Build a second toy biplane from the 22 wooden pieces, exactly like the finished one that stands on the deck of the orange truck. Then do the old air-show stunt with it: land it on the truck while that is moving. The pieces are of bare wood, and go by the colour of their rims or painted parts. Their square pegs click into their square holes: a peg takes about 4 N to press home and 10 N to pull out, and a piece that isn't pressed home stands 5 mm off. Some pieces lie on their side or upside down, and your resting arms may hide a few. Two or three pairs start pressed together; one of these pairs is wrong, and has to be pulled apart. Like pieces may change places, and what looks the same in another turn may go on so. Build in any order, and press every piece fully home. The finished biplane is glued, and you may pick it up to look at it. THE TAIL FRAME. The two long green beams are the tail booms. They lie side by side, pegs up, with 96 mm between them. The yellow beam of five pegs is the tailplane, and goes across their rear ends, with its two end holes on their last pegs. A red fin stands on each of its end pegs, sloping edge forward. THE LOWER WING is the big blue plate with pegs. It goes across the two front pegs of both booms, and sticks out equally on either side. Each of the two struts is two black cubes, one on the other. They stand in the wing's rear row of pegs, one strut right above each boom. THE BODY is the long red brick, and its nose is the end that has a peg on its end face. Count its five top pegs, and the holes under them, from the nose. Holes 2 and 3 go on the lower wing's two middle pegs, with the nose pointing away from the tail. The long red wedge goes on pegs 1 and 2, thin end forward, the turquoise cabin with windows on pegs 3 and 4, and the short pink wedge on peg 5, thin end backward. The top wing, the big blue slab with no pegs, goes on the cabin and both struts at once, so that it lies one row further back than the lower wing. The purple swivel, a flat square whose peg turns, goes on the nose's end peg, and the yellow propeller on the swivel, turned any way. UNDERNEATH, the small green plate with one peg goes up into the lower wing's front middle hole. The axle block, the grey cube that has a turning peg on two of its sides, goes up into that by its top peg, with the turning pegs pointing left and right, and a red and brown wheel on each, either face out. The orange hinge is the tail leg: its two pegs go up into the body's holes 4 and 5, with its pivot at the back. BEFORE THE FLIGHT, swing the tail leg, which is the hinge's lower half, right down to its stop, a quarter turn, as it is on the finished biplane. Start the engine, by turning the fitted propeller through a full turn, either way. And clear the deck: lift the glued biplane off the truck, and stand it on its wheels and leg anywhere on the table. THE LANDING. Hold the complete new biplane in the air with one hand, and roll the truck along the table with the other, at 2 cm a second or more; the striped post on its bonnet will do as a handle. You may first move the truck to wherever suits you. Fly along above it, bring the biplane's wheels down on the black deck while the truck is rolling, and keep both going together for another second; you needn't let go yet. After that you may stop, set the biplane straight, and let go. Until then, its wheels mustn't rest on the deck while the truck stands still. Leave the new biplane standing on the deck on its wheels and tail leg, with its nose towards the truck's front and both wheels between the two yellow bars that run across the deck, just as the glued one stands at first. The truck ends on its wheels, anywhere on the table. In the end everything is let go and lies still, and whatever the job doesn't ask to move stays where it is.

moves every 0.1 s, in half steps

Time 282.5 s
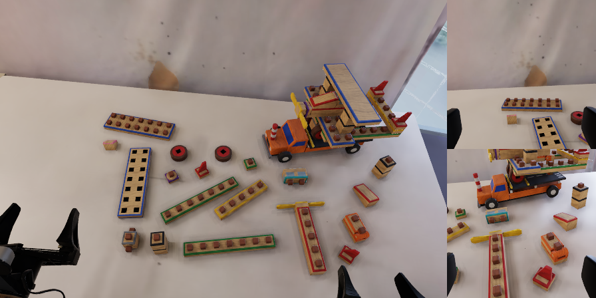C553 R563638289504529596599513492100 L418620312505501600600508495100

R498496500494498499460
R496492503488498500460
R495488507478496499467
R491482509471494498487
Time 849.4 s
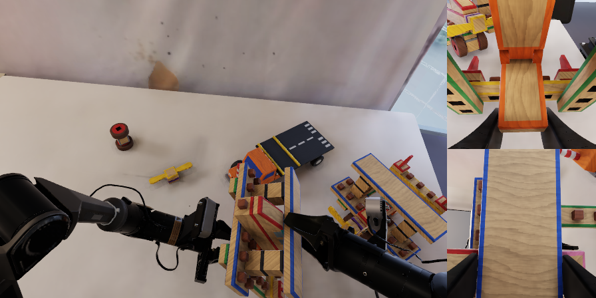C553 R527621304428536560540591494063 L509654305593533486485500401031

R496488499503498504490 L508514501
R498492500502500502490 L508514503500498502500
R498492500 L508514501
R498490500 L510514503
R498488500 L512514502
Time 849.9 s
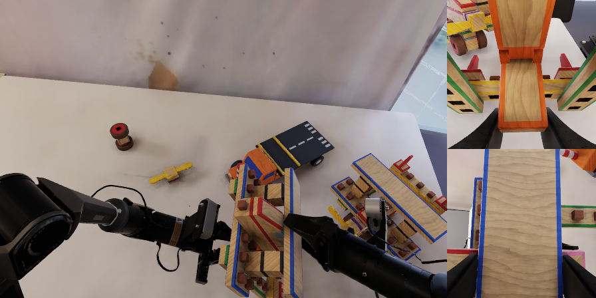C553 R528622304429537560541591493063 L509655304593534486485500401031

R496488503 L510512503
R496486501 L510510503
R498488500501500504490 L505504503
R500494502500500502490 L499500504
R500496502500500500490 L495498505498500498500
R500496500 L495498505
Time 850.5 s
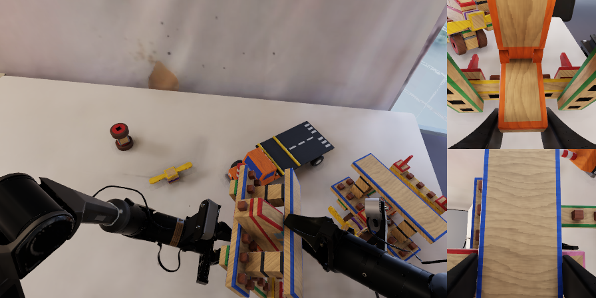C553 R528622304429537560542591493063 L510656304593534486485500401031

R500496500 L497498505
R500496500 L499498504
R500496502 L499498504
R500496502 L499498504
R500496502 L499498506
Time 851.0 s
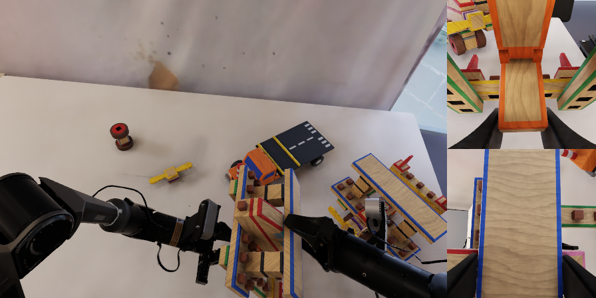C553 R528622303429537560541591493063 L509656304593534485485500401031

L499498506
L501500504
L501502504
L501502504
L501502504
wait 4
R494492499501500506490 L494500501500498502500
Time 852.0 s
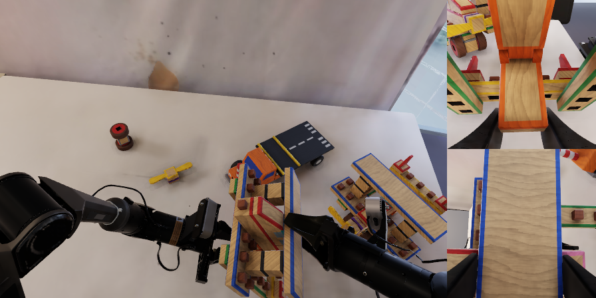C553 R528622304429537560541591493063 L510655304593533485484500401031

R490482497500498512490 L490498499498496500500
R485472494500496516490 L494504497
R481464493501494520490 L497508494498498502500
R485478494502496514490 L503510495
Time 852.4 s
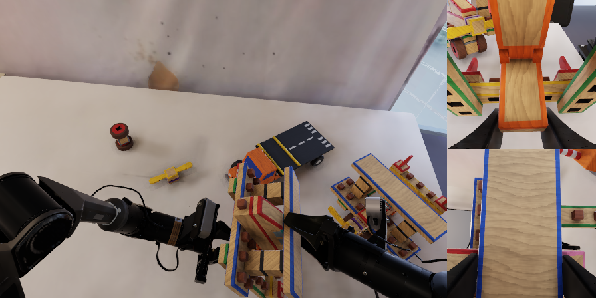C553 R527621304428536560540592494063 L509654304594531485485500401031

R492486497501498508490 L508510497
R496494499501498504490 L510510497
R496494499 L508510497
R495492497 L510510497
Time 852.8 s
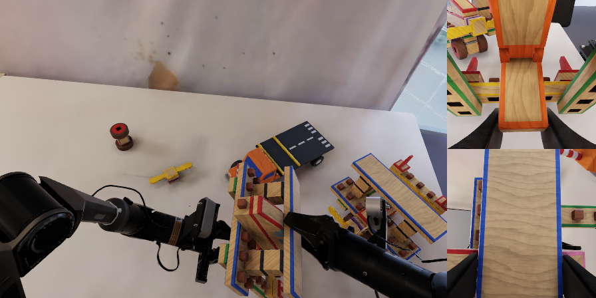C553 R527621304428535560540591494063 L509655305594531485485499401031

R494492497 L512512496
R494492497499498506490 L512512496
R494492497499498506490 L509510495
R495496497499500504490 L501504496
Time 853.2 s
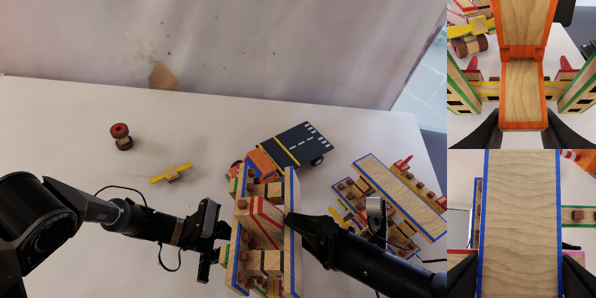C553 R528621304428536560541591494063 L510655305594531486485499401031

R498500498498500500490 L497500496500500502500
R502506498498500498490 L494496499
R502506500 L494496497
R502506500 L495498497
R502506498 L496500499
R502506500 L496500499
R502506500 L496500499
R502506498 L496500499
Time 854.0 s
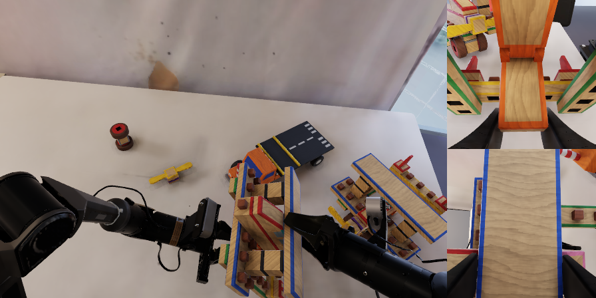C553 R527621304428536560541591494063 L510655304594532485485499401031

R502506500
R502506500
R502506500
R502504502
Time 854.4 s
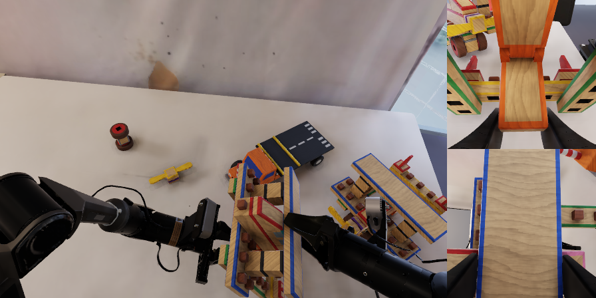C553 R527621304428536559540591494063 L509655304594532486485499401031

R502504502
R502504502 L502498498500500498524
R502504502 L501496496500502498524
R502504500 L486482500499502494513
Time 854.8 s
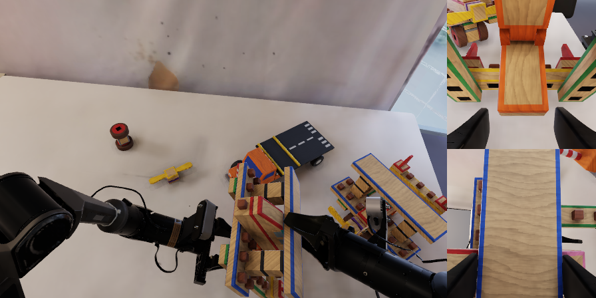C553 R527621304428536560540591494063 L508658305592537487486498401054

R502504500 L472468502499504490500
R502504500 L465452525502496486500
R500504500 L469434543505488479500
L488426560506480473500
